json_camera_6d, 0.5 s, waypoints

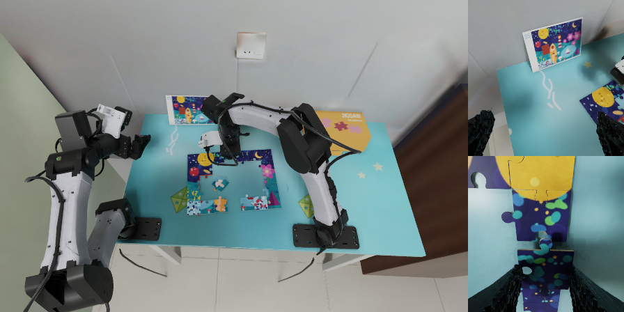R -16 -14 927, -2 48 88, -9 -87 48, 44. L -295 -68 761, 35 -36 86, 90 37 -22, 94. Camera 826, 1 -50 -87
{"right": {"position": [-0.016, -0.014, 0.927], "rotation": [-0.996, 0.072, -0.058, -0.091, -0.872, 0.481], "gripper": 0.044}, "left": {"position": [-0.295, -0.068, 0.761], "rotation": [0.243, -0.856, -0.456, 0.904, 0.371, -0.215], "gripper": 0.094}}

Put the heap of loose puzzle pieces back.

{"right": {"position": [-0.015, -0.008, 0.933], "rotation": [-0.996, 0.079, -0.045, -0.091, -0.861, 0.501], "gripper": 0.032}, "left": {"position": [-0.295, -0.067, 0.761], "rotation": [0.243, -0.857, -0.455, 0.904, 0.370, -0.216], "gripper": 0.094}}
